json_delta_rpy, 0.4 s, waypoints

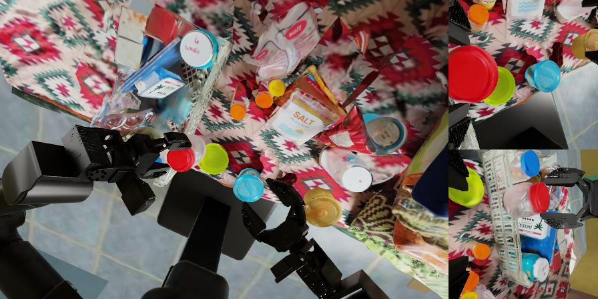R 316 -16 256, 21 81 -54, 97 -25 0, 82. L 306 191 242, -19 -49 -85, -93 36 0, 72. Camera 610 91 797, -39 0 -92, 37 -91 -16

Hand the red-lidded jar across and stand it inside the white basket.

{"right": {"position": {"x": 4.3, "y": -63.1, "z": 0.0}, "rotation": {"roll": 0.1, "pitch": 0.0, "yaw": -0.4}}, "left": {"position": {"x": -4.3, "y": 63.1, "z": 0.0}, "rotation": {"roll": 0.2, "pitch": 0.2, "yaw": 0.1}, "grip": 0.38}}
